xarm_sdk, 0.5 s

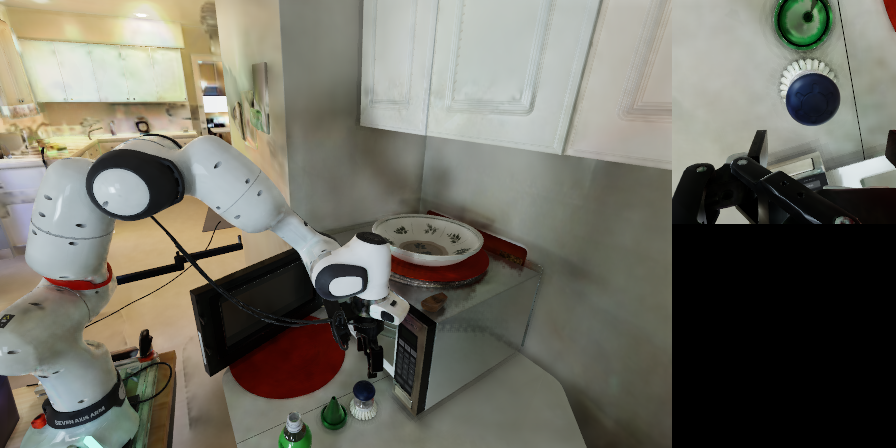R 595 -119 156, -1 -1 -100, 18 98 -1, 82. Camera 287 -660 777, 36 86 -37, 92 -39 0
arm.set_servo_cartesian([595.1, -118.8, 156.3, -179.4, -0.6, 169.9])
arm.set_gripper_position(846)

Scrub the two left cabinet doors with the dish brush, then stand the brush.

arm.set_servo_cartesian([592.4, -117.4, 159.5, -179.8, -0.2, 170.0])
arm.set_gripper_position(850)
